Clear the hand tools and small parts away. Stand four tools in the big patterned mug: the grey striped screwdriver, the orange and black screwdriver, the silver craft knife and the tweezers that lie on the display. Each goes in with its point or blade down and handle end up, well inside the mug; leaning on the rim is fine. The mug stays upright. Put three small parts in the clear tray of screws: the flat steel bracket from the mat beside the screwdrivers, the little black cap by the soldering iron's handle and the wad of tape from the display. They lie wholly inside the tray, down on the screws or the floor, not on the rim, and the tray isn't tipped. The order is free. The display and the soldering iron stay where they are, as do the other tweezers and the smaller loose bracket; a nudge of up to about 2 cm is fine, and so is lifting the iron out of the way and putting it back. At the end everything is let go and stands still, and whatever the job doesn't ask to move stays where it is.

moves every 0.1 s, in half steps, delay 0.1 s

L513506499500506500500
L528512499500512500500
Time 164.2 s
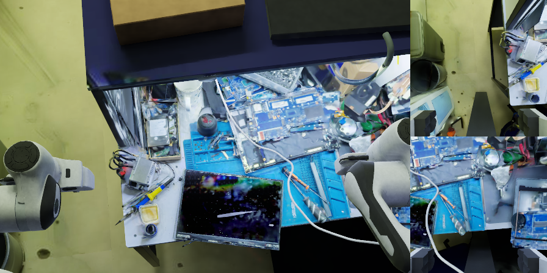C570 R604815338498600499600502504078e609728224 L408814326497600500600503507078e415728211

L564528497497528499500
L599544497494542499500
L633562494492556498496
L655578495489564497500
L663588497485568498471
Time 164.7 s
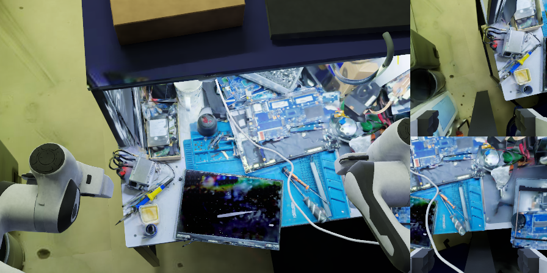C570 R604815338498600499600502504078e609728224 L421817325496600500599504486072e413727213

L664592499483568499472
L664596501483566499463
L663594504483564499485
L665594507485562498494
L666594509485562498507
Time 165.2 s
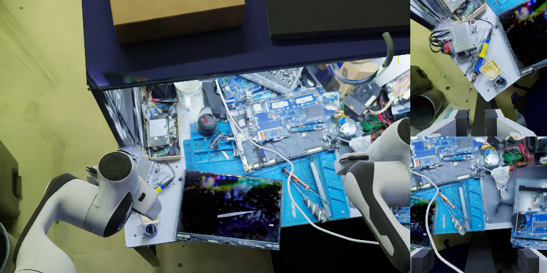C570 R604815338498600499600502504078e609728224 L451831322492600496584504446018e413723229

L666600509485560495500
L665604507486558497500
L659608509490556495500
L656612511492556495500
L647616512497556495500
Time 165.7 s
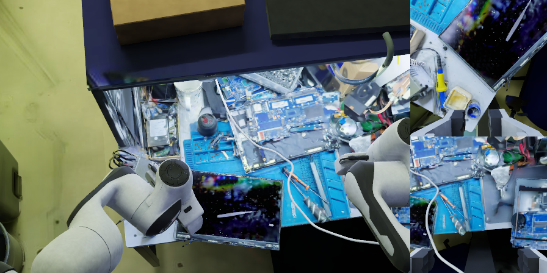C570 R604815338498600499600502504078e609728224 L480846321492600495559500419022e424723252

L638618510499554494500
L624620510499550491500
L611622508501548490500
L588616509503544489500
L567610510504540491500
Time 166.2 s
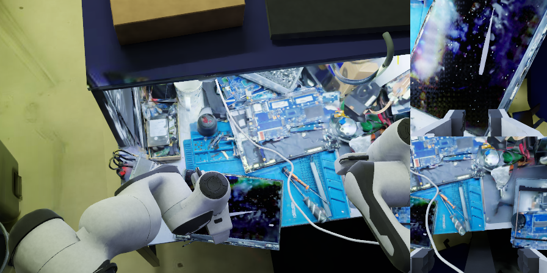C570 R604815338498600499600502504078e609728224 L503864321496600499531500405022e436731274

L542588511503530493500
L526566512502522496500
L516542511501516497500
L511524510502510499500
L507514507502508499500
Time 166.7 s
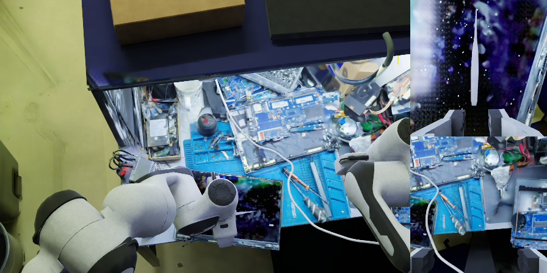C570 R604815338498600499600502504078e609728224 L509876321499600500517500401022e444739284

L504512507502506499500
L503512505502506499500
L503512505
L502512503
L504512502
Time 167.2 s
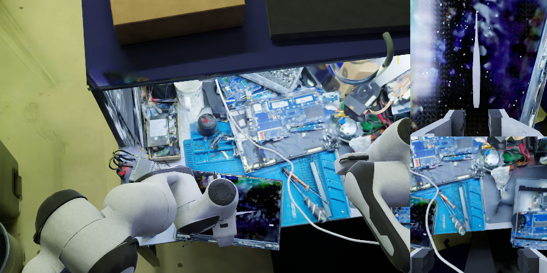C570 R604815338498600499600502504078e609728224 L510876322500600501515501401022e444739285

L503510501
L503506501
hold
hold
hold
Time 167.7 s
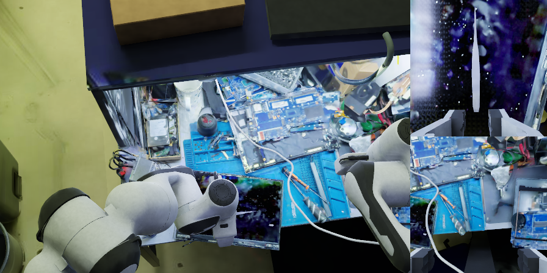C570 R604815338498600499600502504078e609728224 L510878322500600500514500401022e445741286

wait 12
L498502501
L497508502
L497516502
L497522502
L498528501
L501530497
L501532494
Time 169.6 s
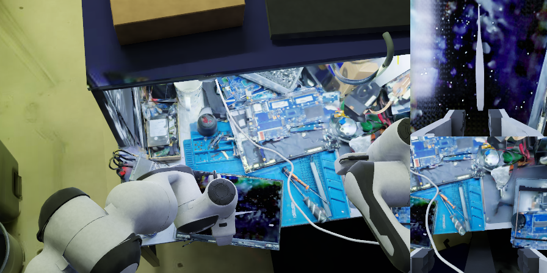C570 R604815338498600499600502504078e609728224 L509879323500600501513501401022e445741286

L503528493
L504524495
L504520495
L505518497
L503516498
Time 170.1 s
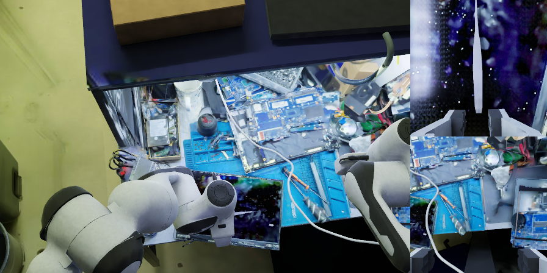C570 R604815338498600499600502504078e609728224 L509881323500600501512501401022e446742287

L503516498
L505516497
L505518497
L500500500500500500500
L500500500
L501496502
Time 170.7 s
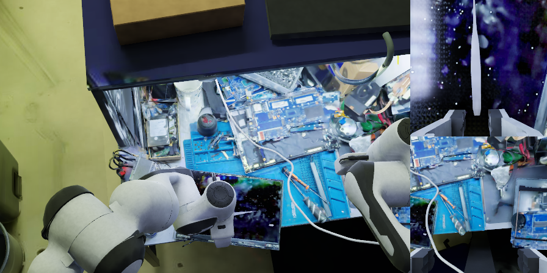C570 R604815338498600499600502504078e609728224 L509883322500600501512501401022e446743288

L501496502
L501496502
L499496503
L499496503
L499496503
L501496502
L499496503
L499496503
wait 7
L501498497
hold
hold
hold
hold
hold
L500500500
L502502499
L502504499
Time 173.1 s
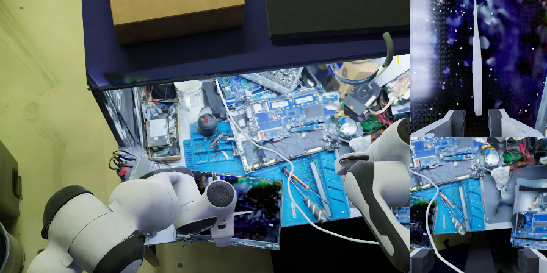C570 R604815338498600499600502504078e609728224 L509882322500600501512501401022e446743288

L502508499
L502510499
L502512499
L502512499
L502514499
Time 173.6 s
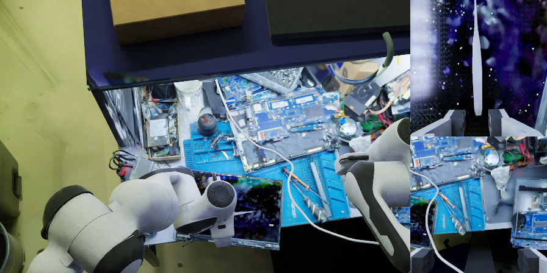C570 R604815338498600499600502504078e609728224 L509882322499600501512501401022e446743288

L502514499
L502514499
L502514499
L502514499
L502514499
L502514499
L502512499
L504510500
L506506501
L508502505
L506500506
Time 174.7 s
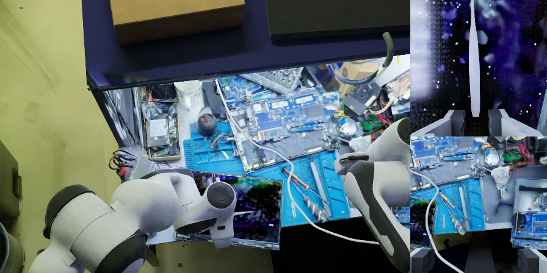C570 R604815338498600499600502504078e609728224 L508884322499600500512501401022e447744288

L505500504
L504502502
L501504502
L500504500
L500504500
L500504500
L500504500
L500504500
L500504500
L500504500
L500504500
L500504500
L500504500500500500495
L500504500500500500495
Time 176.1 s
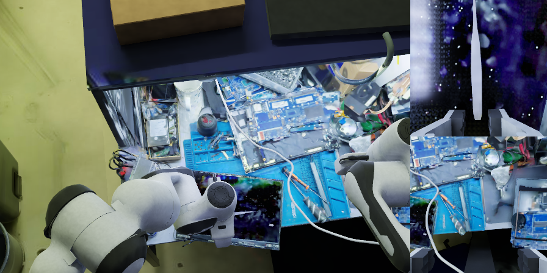C570 R604815338498600499600502504078e609728224 L509884322500600501512501401019e447744288

L500504500500500500495
L498504501500500500495
L499504498500500500495
L497504499500498500495
L497504499498498501495
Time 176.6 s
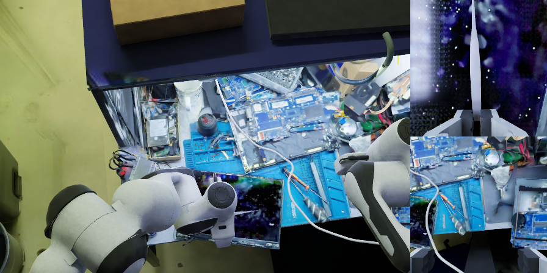C570 R604815338498600499600502504078e609728224 L509884322500600501512501401006e448744288

L497504499498500501495
L497504499498500501508
L497504499
L497504499
L497504499
L497504499
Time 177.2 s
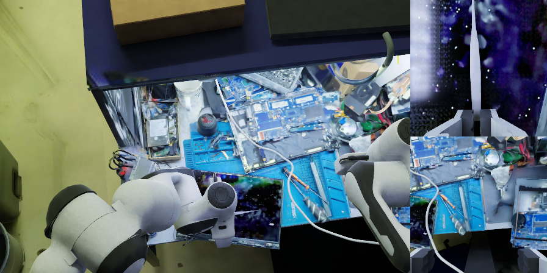C570 R604815338498600499600502504078e609728224 L509884322500600501512501401006e448744288

L497504499
L497504499
L497504499
L497504499
L497504499
L497496499498500501490
L497488499
L496450500501504502495
L497412502502508503495
L493358507509524511495
L486310511514538519495
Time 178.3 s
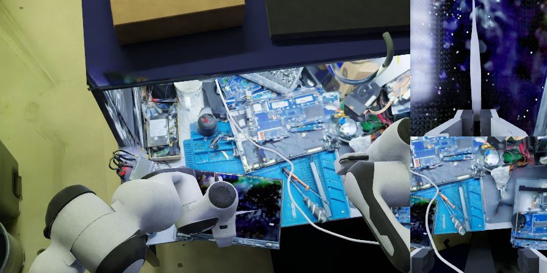C570 R604815338498600499600502504078e609728224 L511882323500600502511502401006e446742286

L475280520524556530495
L465268524532570539495
L457280541541580550495
L451296554548586557495
L448326580554588568495
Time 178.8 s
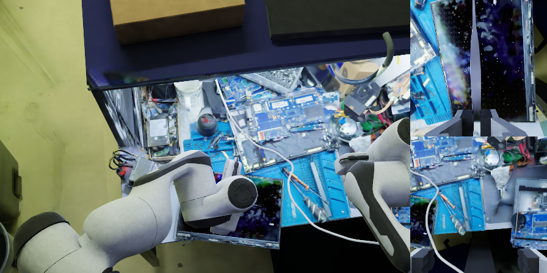C570 R604815338498600499600502504078e609728224 L510847331485596524471519406006e437729270

L447348600558588574495
L445382624562580579495
L443404639563572581495
L444432651562560577495
L445452657560550573495
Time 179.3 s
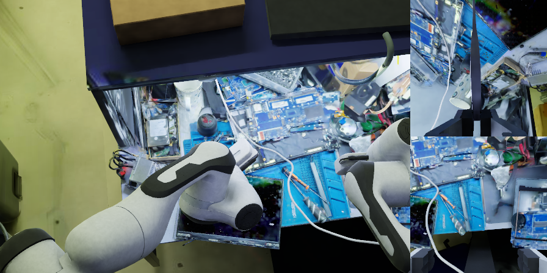C570 R604815338498600499600502504078e609728224 L502823354474564573418526448006e433726264

L453474655555538565495
L459486653549528556495
L467492636540518541495
L475492622534512531495
L483486589523504518495
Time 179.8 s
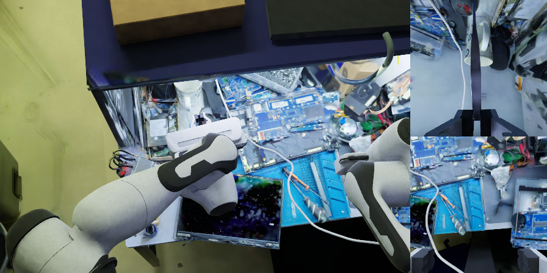C570 R604815338498600499600502504078e609728224 L494820382481526595402505479006e436731274

L487480562516500511495
L492474536510498505495
L493470516509496504495
L491470508508496502495
L490472504507494503495
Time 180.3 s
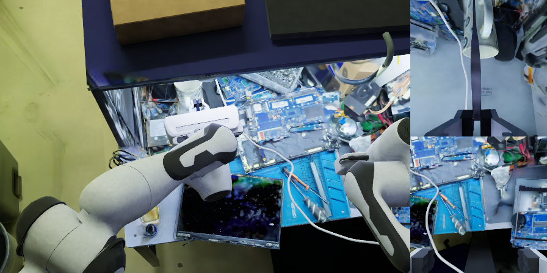C570 R604815338498600499600502504078e609728224 L493822392483519597402500482006e438735281

L488472503507494503495
L488474503506494501495
L491476501504496502495
L493482497
L495486496
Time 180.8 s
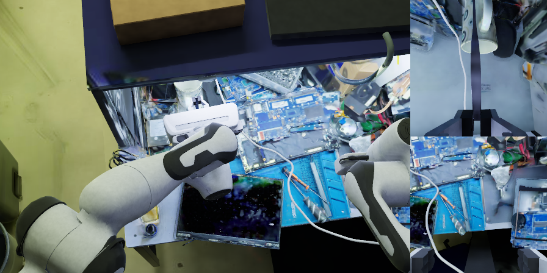C570 R604815338498600499600502504078e609728224 L493820393481516597402501481006e438735281

L494490494
L494492494
L494492494
L496496493
L496500493
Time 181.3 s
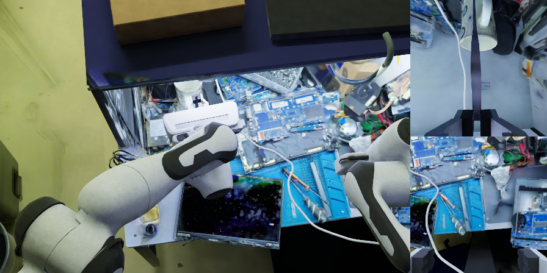C570 R604815338498600499600502504078e609728224 L493818393481515597402500480006e437735281

L496504493
L496506493
L497504495
L498502497
hold
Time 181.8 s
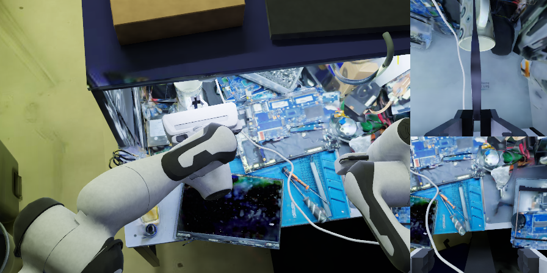C570 R604815338498600499600502504078e609728224 L492819392480516597402499480006e437734281

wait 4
L496496517504500500495
L491492531507500500495
L481482568514500503495
L477472602521500503495
L476476628527502505495
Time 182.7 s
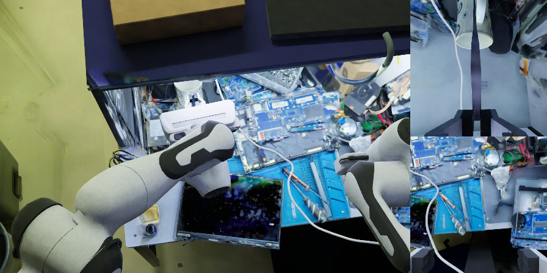C570 R604815338498600499600502504078e609728224 L490816395479514597402500479006e437734281

L480490642527502505495
L490522638521504503495
L499546630517504501495
L509582601508504497495
L516606575501504494495
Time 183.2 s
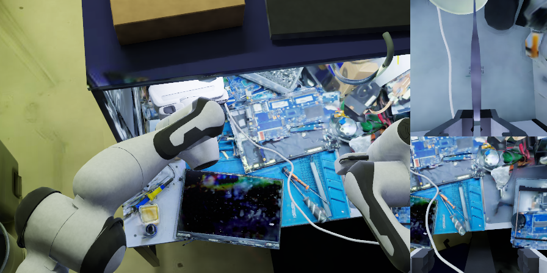C570 R604815338498600499600502504078e609728224 L482813414478504597403498478006e437740289

L522624550491506494495
L524630535486506492495
L521626522480506491495
L518620514476504489495
L515602512481502488495
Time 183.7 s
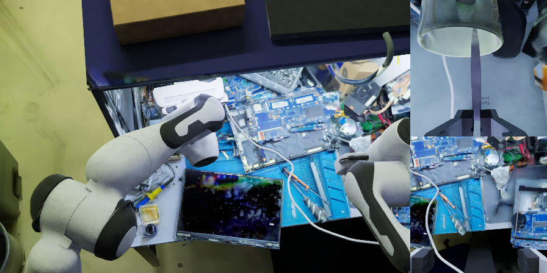C570 R604815338498600499600502504078e609728224 L484833418479514597402497480006e440749298

L513586513486500490495
L510564515493498493495
L511552517499498494495
L509540518
L509534518
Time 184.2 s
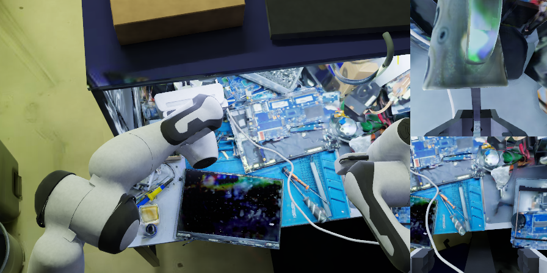C570 R604815338498600499600502504078e609728224 L484842417480522595402497480006e441752301

L509528518501498494514
L508526516501498494514
L508526516501498494514
L508526516
L508524516
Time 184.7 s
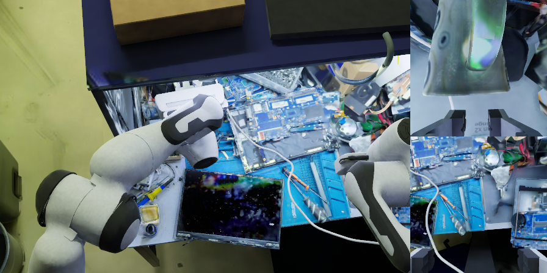C570 R604815338498600499600502504078e609728224 L485844418480523595402498480020e441753302

L506518513
L504510510
L502500503
L500494500
L499490498
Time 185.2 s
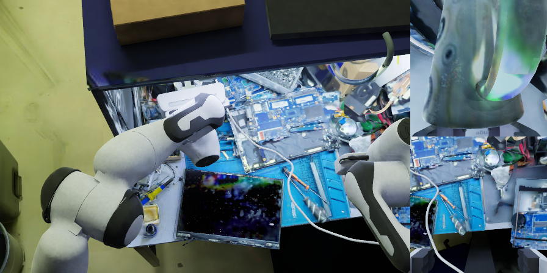C570 R604815338498600499600502504078e609728224 L486847420480523595402500479019e442757304

L498492497
L497494495
L497494495
L497494495
L497494495
L499494494
L499496494
L499496494
L497496495
L497496495
L497496495
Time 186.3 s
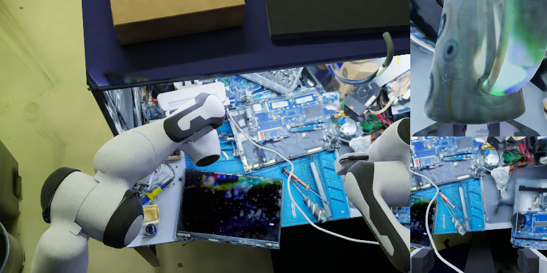C570 R604815338498600499600502504078e609728224 L486847420480523595402500479019e442756304

L498498497
hold
hold
hold
hold
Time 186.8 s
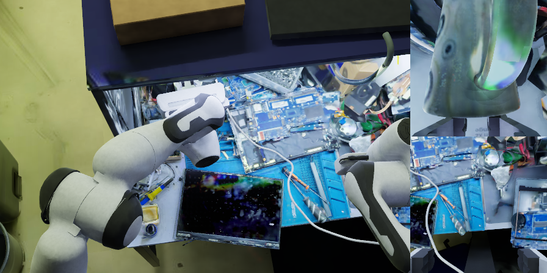C570 R604815338498600499600502504078e609728224 L485846419480523595402500479019e442755303

L502498496
L504494491
L508488467
L514480444
L523474405
L528468376
L525462348487488494500
L517460331474476488500
